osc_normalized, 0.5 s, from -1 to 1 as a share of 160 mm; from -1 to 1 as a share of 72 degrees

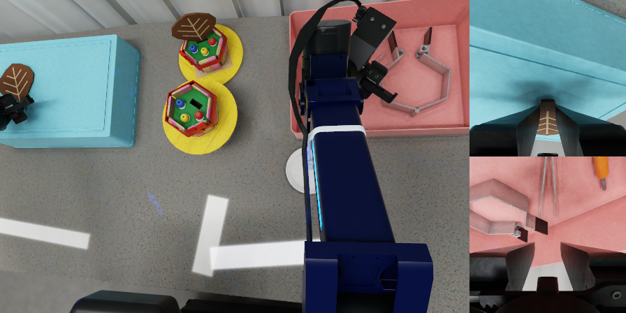R 579 -307 112, 53 -41 -74, 62 78 1, 32. L 515 422 110, 52 20 -83, -36 93 0, 17. Camera 322 -210 726, 13 21 -97, 3 -98 -21

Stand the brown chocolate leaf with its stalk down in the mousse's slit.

[-0.334, 0.599, 0.309, 0.319, 0.006, 0.160, 0.34, -0.221, -0.497, 0.312, -0.091, 0.015, -0.165, 1.00]
